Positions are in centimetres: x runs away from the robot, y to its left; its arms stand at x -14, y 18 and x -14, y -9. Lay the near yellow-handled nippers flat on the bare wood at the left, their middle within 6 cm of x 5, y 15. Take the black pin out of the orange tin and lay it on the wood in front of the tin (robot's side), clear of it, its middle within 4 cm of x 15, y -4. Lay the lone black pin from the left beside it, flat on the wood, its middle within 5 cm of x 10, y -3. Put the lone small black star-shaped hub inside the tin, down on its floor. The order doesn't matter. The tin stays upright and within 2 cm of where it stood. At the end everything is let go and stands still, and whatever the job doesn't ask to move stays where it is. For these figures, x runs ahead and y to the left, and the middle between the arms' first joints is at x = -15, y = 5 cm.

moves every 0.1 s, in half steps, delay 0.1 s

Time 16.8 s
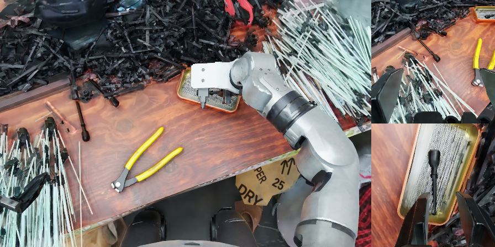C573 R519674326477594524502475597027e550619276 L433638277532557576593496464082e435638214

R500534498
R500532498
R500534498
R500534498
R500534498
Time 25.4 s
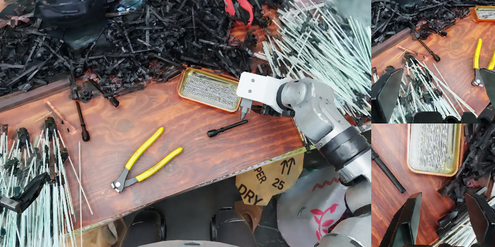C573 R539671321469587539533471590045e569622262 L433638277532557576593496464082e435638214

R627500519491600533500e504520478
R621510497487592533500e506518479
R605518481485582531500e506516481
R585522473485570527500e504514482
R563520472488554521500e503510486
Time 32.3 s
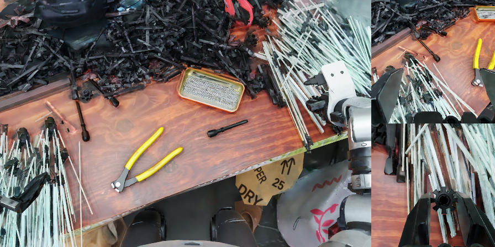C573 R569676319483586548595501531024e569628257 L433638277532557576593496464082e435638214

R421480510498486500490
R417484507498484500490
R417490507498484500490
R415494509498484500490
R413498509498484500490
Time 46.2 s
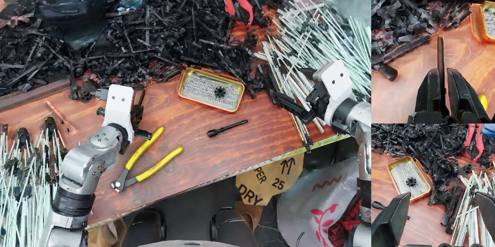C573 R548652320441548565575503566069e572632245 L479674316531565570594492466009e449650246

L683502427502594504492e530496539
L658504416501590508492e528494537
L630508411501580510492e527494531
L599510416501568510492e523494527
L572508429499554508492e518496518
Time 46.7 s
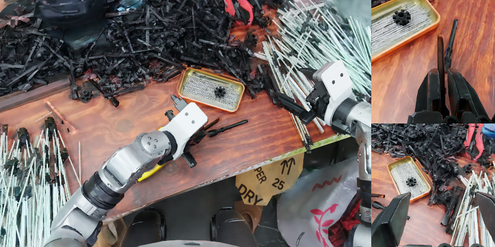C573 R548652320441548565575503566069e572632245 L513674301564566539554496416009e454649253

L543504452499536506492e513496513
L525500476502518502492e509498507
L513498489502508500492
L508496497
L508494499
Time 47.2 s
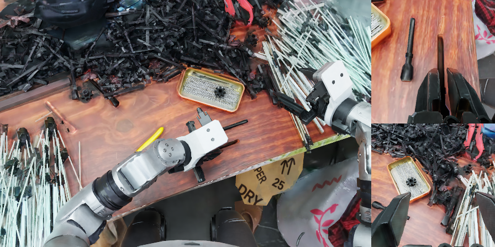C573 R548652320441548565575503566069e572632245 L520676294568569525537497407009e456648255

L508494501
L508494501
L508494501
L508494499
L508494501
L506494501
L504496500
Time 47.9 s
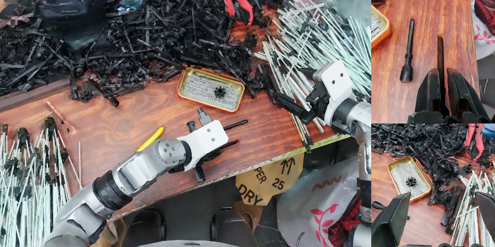C573 R548652320441548565575503566069e572632245 L520675294569568525537497407009e456648255

L504496498
L504496498
L504496498
L504496498
L504496500
L504498500
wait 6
L500508500
L500516500
L500524498
L498530498
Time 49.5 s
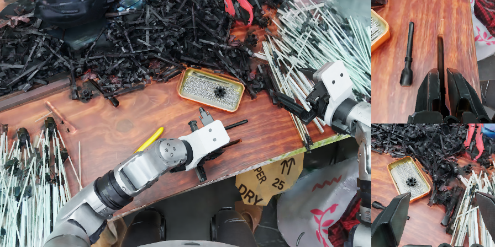C573 R548652320441548565575503566069e572632245 L521676294569568525536498407009e456648255

L498530498
L498528498
L496524498
L498518496
L498512496498500500514
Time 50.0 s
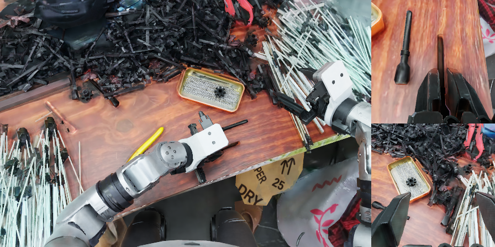C573 R548652320441548565575503566069e572632245 L521681294569568525536498407009e456649254

L498508496498498502513
L498504496498498502510
L496504496
L496504498
L496504498
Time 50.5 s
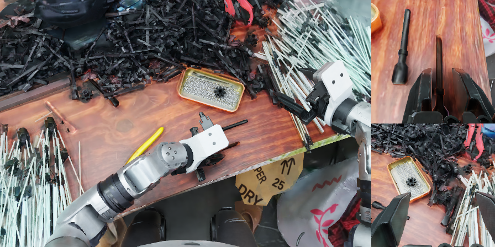C573 R548652320441548565575503566069e572632245 L521682294569568525536498407020e457649254

L496494498
L496482498
L498456498
L498434500
L486424495504500484540
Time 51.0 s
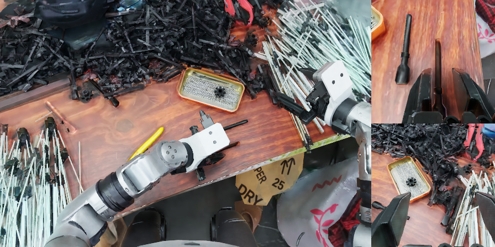C573 R548652320441548565575503566069e572632245 L521678294568568525536498407020e456648254

L477424490509500471540
L471428489512500459536
L475430489515500457516
L486448495511500469506
L496470500508500485500
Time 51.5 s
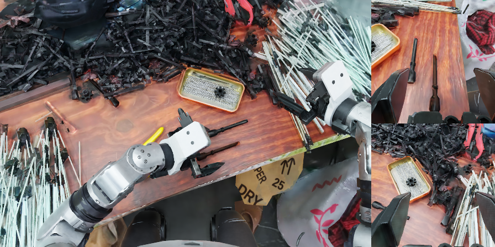C573 R548652320441548565575503566069e572632245 L516664292581551529536496407069e449648249

L500488500503500494500
L500498496
hold
hold
hold
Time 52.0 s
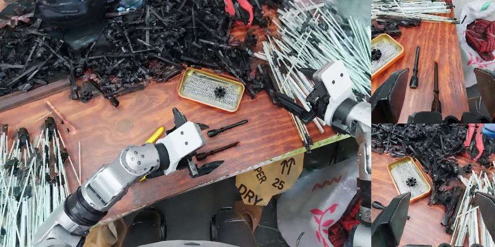C573 R548652320441548565575503566069e572632245 L515661292583547531536498407069e448648247

L498502496
hold
hold
hold
hold
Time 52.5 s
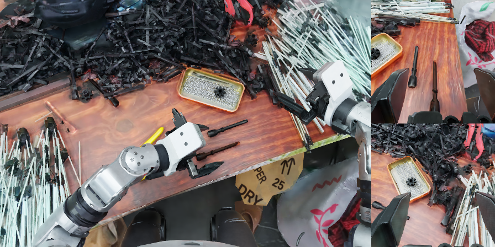C573 R548652320441548565575503566069e572632245 L515661292583547530536497407069e447648247

hold
hold
hold
hold
hold
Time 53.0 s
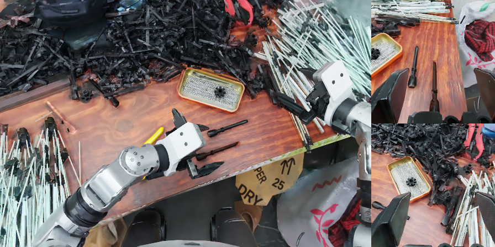C573 R548652320441548565575503566069e572632245 L515661292583547530536496407069e447648247

hold
hold
hold
hold
hold
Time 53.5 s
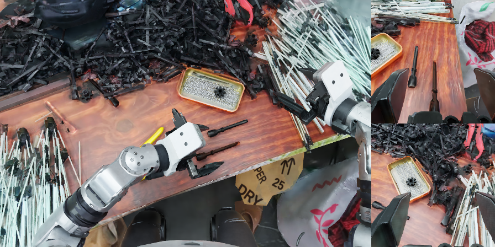C573 R548652320441548565575503566069e572632245 L515661292583547530536496407069e447648247

done
